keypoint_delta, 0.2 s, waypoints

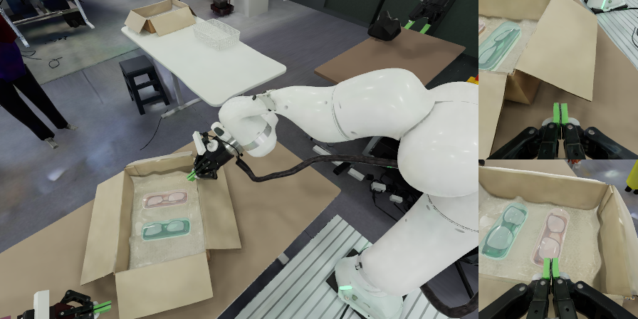R -164 642 420, -76 55 -34, -40 1 91, 0. L -347 684 47, 73 58 36, 44 0 -90, 0. Camera 752, 0 79 61, 100 0 0

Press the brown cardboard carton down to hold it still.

R502506501499500501499500501 L500500500
